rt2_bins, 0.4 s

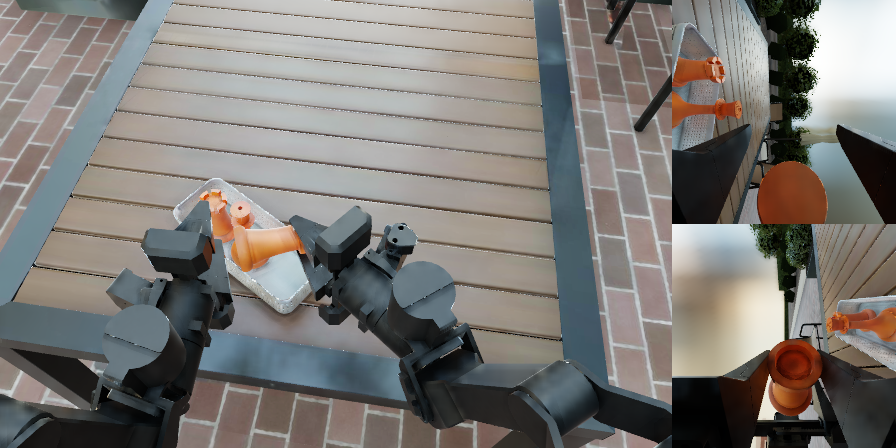R 406 75 200, 66 75 0, 0 1 -100, 38. L 404 181 202, 100 -4 0, 0 0 100, 79. Camera 74 7 728, 55 4 -83, 7 -100 0

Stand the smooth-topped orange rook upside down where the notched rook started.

0 128 128 128 128 128 128 180 104 113 127 128 128 115 21
